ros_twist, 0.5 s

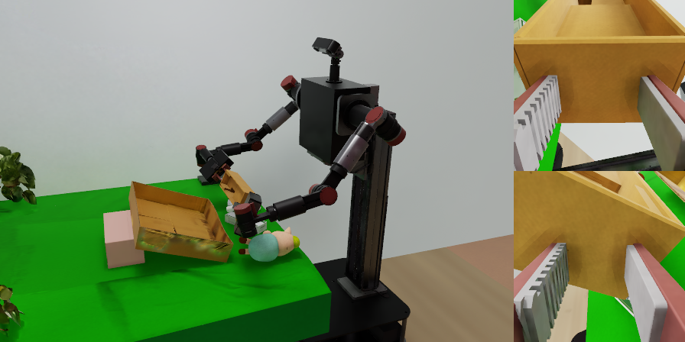R 423 -128 181, -15 97 -21, 75 -3 -66, 28. L 433 166 187, -30 -95 -13, -42 2 91, 39. Camera 946 1677 905, -32 -88 -34, -94 34 0

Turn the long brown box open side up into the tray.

right_twist: {linear: {x: 0.004, y: -0.001, z: 0.005}, angular: {x: -0.41, y: -0.60, z: 0.23}}
right_gripper: {position: 0.028}
left_twist: {linear: {x: 0.001, y: 0.000, z: 0.008}, angular: {x: 0.22, y: -0.60, z: -0.35}}
left_gripper: {position: 0.039}
